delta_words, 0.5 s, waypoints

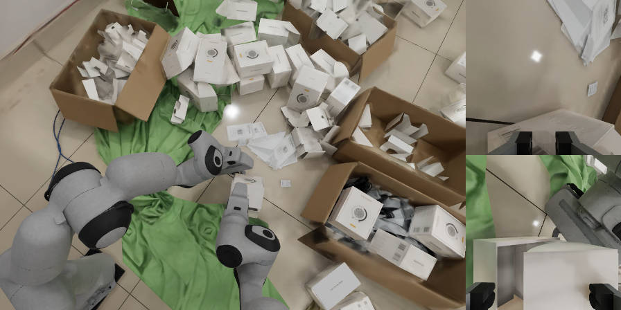R 28 910 139, 11 78 62, 14 -63 77, 78. L 39 1030 282, 60 75 -28, 78 -63 -1, 19. Camera 1092, 1 94 33, 100 -1 0

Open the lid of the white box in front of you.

R right 5 up 15 away 22 tipaway 1 L left 2 up 2 away 1 tipaway 0 open 1
